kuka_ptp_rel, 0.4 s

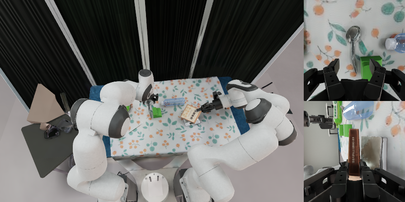R joints -69 47 34 -111 24 99 -99, 431 -358 80, -12 94 -33, 3 -33 -94, 17. L joints -22 22 -5 -120 0 143 -70, 520 -13 100, -1 -3 -100, -2 -100 3, 60. Camera -101 -4 1174, 51 -2 -86, -9 -100 -2

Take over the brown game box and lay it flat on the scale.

R: PTP_REL {A1 0.20, A2 0.50, A3 -0.23, A4 0.22, A5 -0.14, A6 0.23, A7 -0.13}
R: GRIP(0.2)
L: PTP_REL {A1 -0.05, A2 0.08, A3 0.00, A4 0.18, A5 -0.06, A6 -0.27, A7 0.17}
L: GRIP(59.7)
